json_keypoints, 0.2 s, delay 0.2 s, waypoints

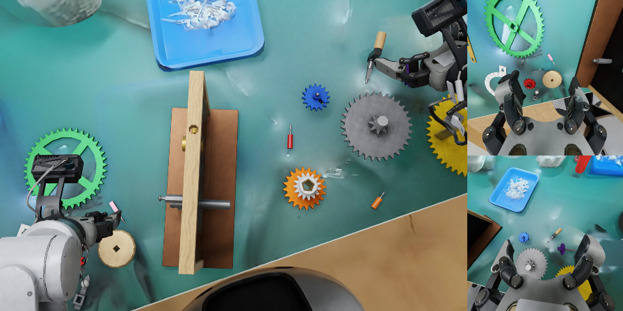R 453 -349 231, 78 21 -60, 26 -97 0, 121. L 346 227 126, 29 -7 -95, -26 -97 -1, 88. Camera 233 5 946, 17 -5 -98, -30 -96 0
{"right": {"points": [359.5, -374.5, 302.8, 434.3, -281.5, 231.4, 470.9, -417.3, 231.4]}, "left": {"points": [311.2, 234.8, 240.1, 332.2, 174.4, 125.1, 360.5, 278.7, 126.3]}}

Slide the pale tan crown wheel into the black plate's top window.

{"left": {"points": [296.4, 226.5, 203.9, 292.4, 172.7, 83.9, 326.8, 275.1, 85.5]}}
